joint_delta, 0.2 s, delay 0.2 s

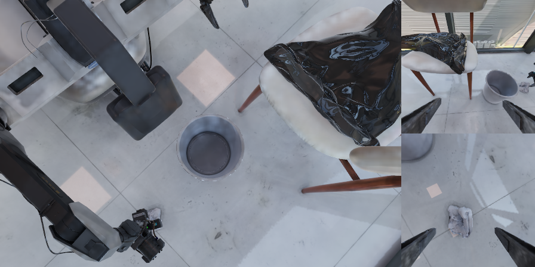R joints 9 138 -98 2 -5 -59, 413 -257 134, 10 2 -99, 90 -43 8, 95. L joints 1 1 -2 2 -1 0, 141 329 518, 71 -3 -70, -3 -100 1, 95. Camera 418 -17 1253, -12 11 -99, 66 75 0

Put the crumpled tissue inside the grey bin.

R499537449513497484467
